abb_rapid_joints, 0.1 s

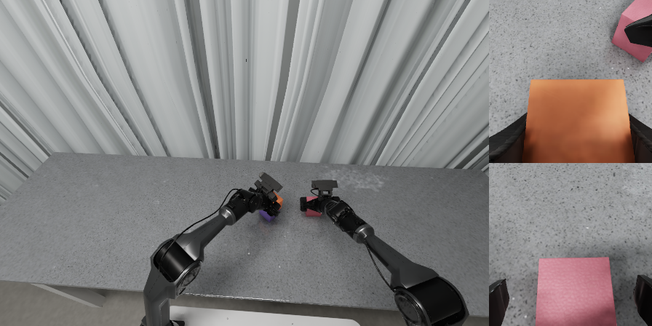R joints 17 95 -66 -27 26 39, 437 -201 72, 67 3 -74, 6 -100 1, 99. L joints -37 111 -91 -14 34 16, 410 -20 97, 46 -50 -73, -73 -69 1, 61. Camera -52 62 780, 70 4 -71, 5 -100 0
T_ROB_R: MoveAbsJ [16.6,95.1,-66.3,-27.2,26.2,39.0], vmax, fine, tool0;
T_ROB_R: g_MoveTo 99.0;
T_ROB_L: MoveAbsJ [-37.4,110.9,-91.0,-14.5,33.9,16.1], vmax, fine, tool0;
T_ROB_L: g_MoveTo 60.9;

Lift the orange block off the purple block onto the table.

T_ROB_R: MoveAbsJ [16.6,94.6,-66.5,-27.8,26.3,39.3], vmax, fine, tool0;
T_ROB_R: g_MoveTo 99.7;
T_ROB_L: MoveAbsJ [-37.7,109.5,-94.7,-12.8,38.8,13.8], vmax, fine, tool0;
T_ROB_L: g_MoveTo 41.9;
